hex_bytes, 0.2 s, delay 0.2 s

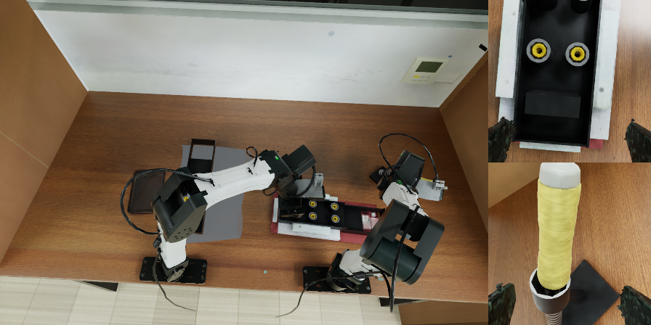R 563 785 403, 74 59 32, -11 57 -81, 71. L 177 781 334, 44 90 -5, -5 -3 -100, 79. Camera 925, 1 85 52, 100 -2 0

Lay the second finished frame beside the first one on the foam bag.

6FAA2E6D75F7683681A167F280E8157EA7F58012BB
